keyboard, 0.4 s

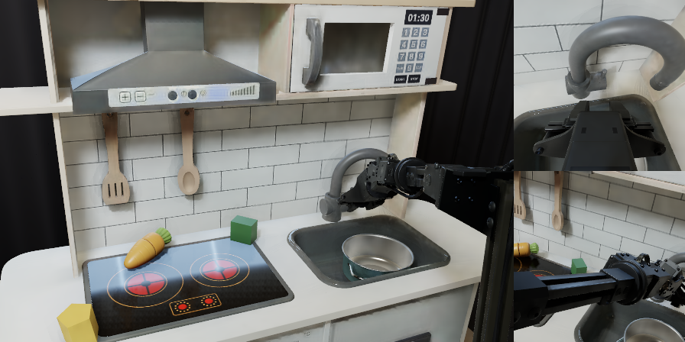R 197 363 755, -8 67 74, 98 -8 18, 25. Camera 480, 1 38 93, 100 -4 0

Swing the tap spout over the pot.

> d4 r4 w15 i7 q7
